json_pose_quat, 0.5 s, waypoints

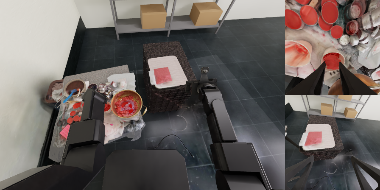R 603 -280 210, 83 -9 -54, -1 -99 15, 99. L 524 267 70, 15 -8 -99, 88 -44 17, 35. Base. Camera 219 24 730, 50 0 -87, 0 -100 0
{"right": {"position": [0.603, -0.280, 0.210], "rotation": [0.067, 0.878, 0.033, 0.472], "gripper": 0.099}, "left": {"position": [0.524, 0.267, 0.070], "rotation": [0.073, 0.849, 0.522, 0.044], "gripper": 0.035}, "base": [0.000, 0.000, 0.000]}

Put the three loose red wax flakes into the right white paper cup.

{"right": {"rotation": [0.067, 0.878, 0.033, 0.473]}, "left": {"position": [0.527, 0.261, 0.061], "rotation": [0.081, 0.848, 0.522, 0.040], "gripper": 0.031}, "base": [0.000, 0.000, 0.001]}
